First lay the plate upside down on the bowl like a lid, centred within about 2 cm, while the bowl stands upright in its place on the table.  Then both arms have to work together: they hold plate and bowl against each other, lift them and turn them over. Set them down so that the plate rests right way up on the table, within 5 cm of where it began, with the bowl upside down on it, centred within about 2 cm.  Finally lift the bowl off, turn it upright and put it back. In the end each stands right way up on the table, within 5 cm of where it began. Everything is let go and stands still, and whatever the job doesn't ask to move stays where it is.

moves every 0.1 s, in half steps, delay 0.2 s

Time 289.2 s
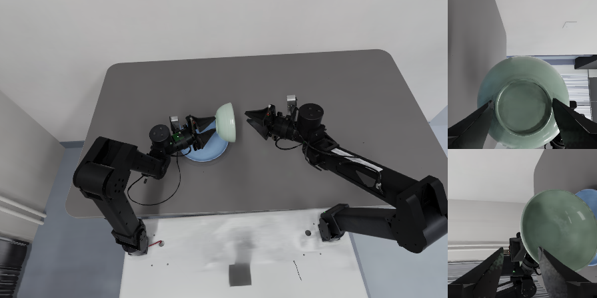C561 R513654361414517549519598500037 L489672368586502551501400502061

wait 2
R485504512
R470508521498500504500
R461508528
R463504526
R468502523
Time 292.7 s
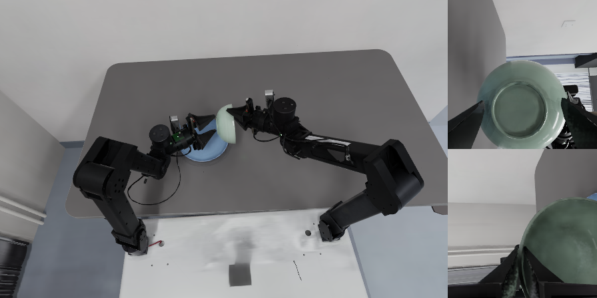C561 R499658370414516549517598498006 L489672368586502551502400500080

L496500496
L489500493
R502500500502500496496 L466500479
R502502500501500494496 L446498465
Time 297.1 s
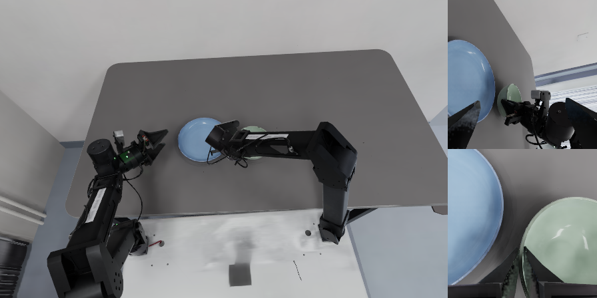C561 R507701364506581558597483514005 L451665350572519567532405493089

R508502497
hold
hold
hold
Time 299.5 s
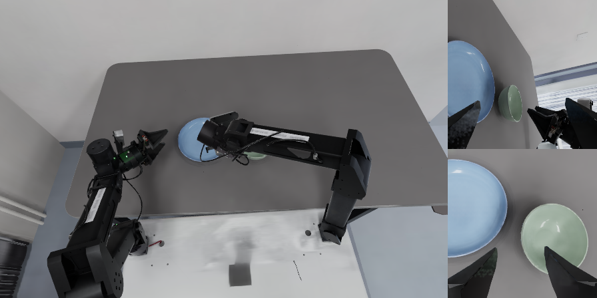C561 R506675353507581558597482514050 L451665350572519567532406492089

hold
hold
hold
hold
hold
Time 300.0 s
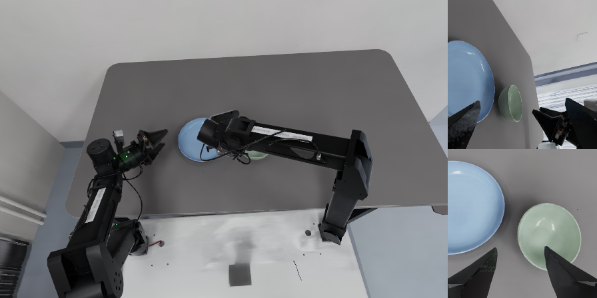C561 R507674353508581558597481514050 L451665350572519567532406492089

hold
hold
hold
hold
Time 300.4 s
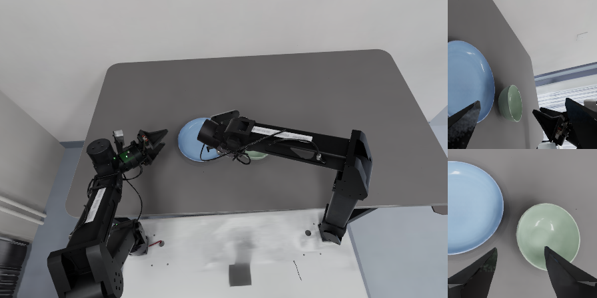C561 R507673353508581558597480514050 L451665350572519567532406492089

hold
hold
hold
hold
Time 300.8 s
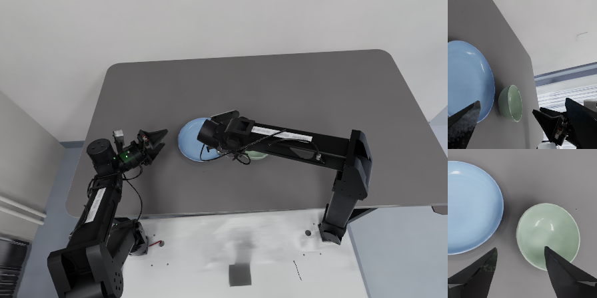C561 R507674353508581558597480514050 L451665350572519567532406492089

hold
hold
hold
hold
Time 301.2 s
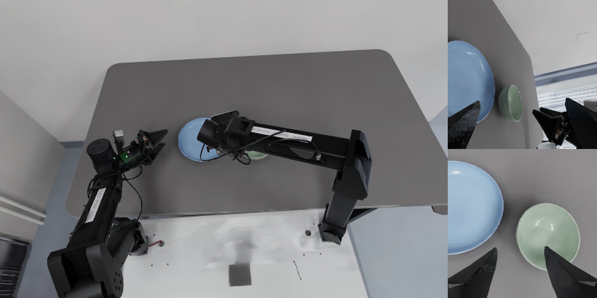C561 R507674353508581558597480514050 L451665350572519567532406492089

done
